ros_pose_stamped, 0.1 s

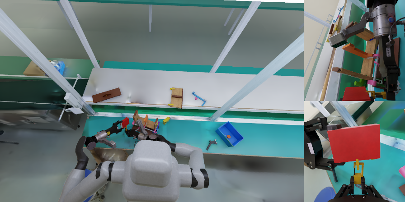R 301 220 133, 35 87 -34, 67 -49 -56, 13. L 325 255 208, 64 -68 -35, -57 -11 -82, 56. Camera 12 8 1196, 49 1 -87, 6 -100 2
right_pose: {position: {x: 0.3007, y: 0.2204, z: 0.1325}, orientation: {x: -0.788, y: -0.226, z: -0.350, w: 0.453}}
right_gripper: {position: 0.0133}
left_pose: {position: {x: 0.3248, y: 0.2547, z: 0.2079}, orientation: {x: -0.484, y: 0.665, z: -0.565, w: 0.069}}
left_gripper: {position: 0.0558}

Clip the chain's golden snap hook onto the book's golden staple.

right_pose: {position: {x: 0.2987, y: 0.2215, z: 0.1326}, orientation: {x: -0.788, y: -0.227, z: -0.349, w: 0.454}}
right_gripper: {position: 0.0000}
left_pose: {position: {x: 0.3247, y: 0.2546, z: 0.2078}, orientation: {x: -0.485, y: 0.664, z: -0.565, w: 0.069}}
left_gripper: {position: 0.0151}
